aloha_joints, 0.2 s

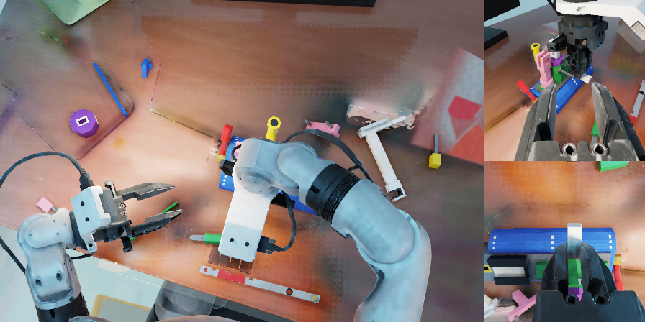R joints -90 -17 90 23 2 -25 70, 246 26 81, -9 1 -100, 2 100 1, 12. L joints 12 14 38 -39 -11 37 -88, 199 131 156, 55 -82 -15, -82 -56 5, 32. Camera 97 3 961, 22 6 -97, 26 -96 0
[0.204, 0.244, 0.669, -0.685, -0.188, 0.643, -1.541, 0.38, -1.574, -0.303, 1.575, 0.400, 0.037, -0.435, 1.227, 0.14]

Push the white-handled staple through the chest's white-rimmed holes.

[0.204, 0.244, 0.669, -0.685, -0.188, 0.643, -1.541, 0.38, -1.572, -0.295, 1.570, 0.450, 0.047, -0.478, 1.232, 0.00]
